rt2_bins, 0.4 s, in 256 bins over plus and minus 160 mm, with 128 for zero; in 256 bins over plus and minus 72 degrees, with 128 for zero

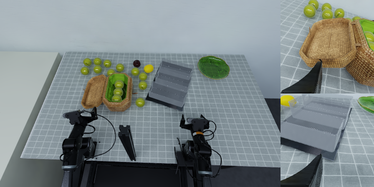R 169 -306 131, 92 -5 -38, -2 -100 7, 100. L 173 302 170, 92 2 -39, 12 -97 23, 93. Camera -166 -21 934, 52 2 -86, 3 -100 -1

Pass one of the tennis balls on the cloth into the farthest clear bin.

0 128 128 128 128 128 128 0 169 91 203 139 146 101 20
